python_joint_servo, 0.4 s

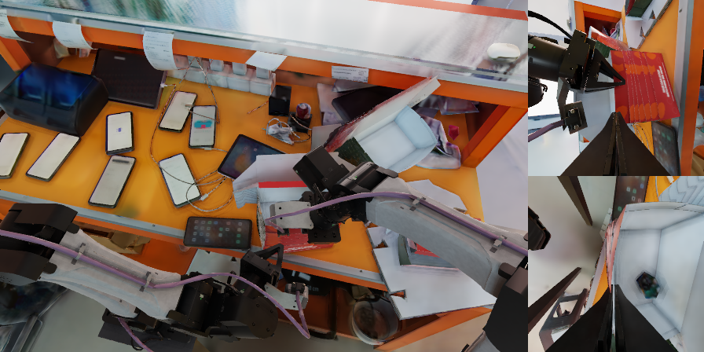R joints 53 103 83 -53 -6 -55, 227 19 147, 10 29 -95, 94 29 18, 2. L joints -89 66 22 7 -65 51, 154 66 174, 91 -33 -26, -27 2 -96, 0. Camera -97 37 812, 54 12 -83, 22 -97 0
right.servo_j([0.928, 1.801, 1.454, -0.931, -0.097, -0.955])
right.gripper.move(0.002)
left.servo_j([-1.561, 1.159, 0.385, 0.117, -1.133, 0.890])
left.gripper.move(0.000)

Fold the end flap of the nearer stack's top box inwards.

right.servo_j([0.960, 1.767, 1.418, -0.929, -0.071, -0.862])
right.gripper.move(0.000)
left.servo_j([-1.573, 1.147, 0.402, 0.019, -1.173, 0.819])
